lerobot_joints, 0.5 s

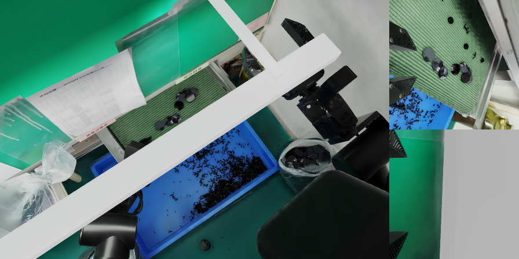R joints 24 -6 -3 -161 -5 32 0, 438 -223 609, 99 6 14, 5 -100 5, 103. L joints -14 41 -36 -108 27 35 -18, 461 67 221, 47 -63 -62, -80 -59 0, 40. Camera 172 120 1214, 25 -17 -95, -56 -83 0
{"right_j1.pos": 23.8, "right_j2.pos": -5.7, "right_j3.pos": -3.1, "right_j4.pos": -160.5, "right_j5.pos": -4.6, "right_j6.pos": 32.2, "right_j7.pos": 0.5, "right_grip.pos": 100, "left_j1.pos": -14.4, "left_j2.pos": 41.1, "left_j3.pos": -36.5, "left_j4.pos": -107.8, "left_j5.pos": 26.9, "left_j6.pos": 35.2, "left_j7.pos": -17.8, "left_grip.pos": 39}

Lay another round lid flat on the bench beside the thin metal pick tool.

{"right_j1.pos": 23.8, "right_j2.pos": -5.7, "right_j3.pos": -3.1, "right_j4.pos": -160.5, "right_j5.pos": -4.6, "right_j6.pos": 32.2, "right_j7.pos": 0.5, "right_grip.pos": 100, "left_j1.pos": -18.2, "left_j2.pos": 37.7, "left_j3.pos": -36.8, "left_j4.pos": -102.7, "left_j5.pos": 25.3, "left_j6.pos": 35.2, "left_j7.pos": -20.1, "left_grip.pos": 40}
